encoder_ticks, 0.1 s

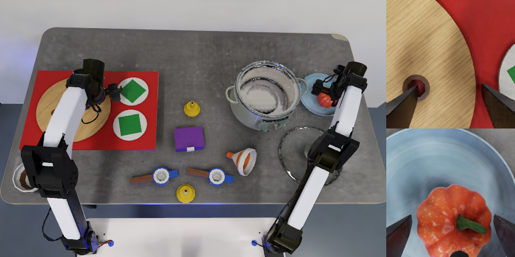R joints -27 153 148 -60 -2 -1, 532 -574 41, 33 -17 -93, -43 -90 1, 87. L joints -5 116 101 -54 -8 -22, 470 289 114, 32 11 -94, 32 -95 -1, 67. Camera -1 -3 993, 38 -3 -92, -1 -100 3
1741,3787,3726,1361,2020,2034,87,1996,3369,3197,1429,1957,1802,67

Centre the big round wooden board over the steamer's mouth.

1741,3787,3726,1361,2020,2034,88,1998,3374,3186,1444,1960,1805,66
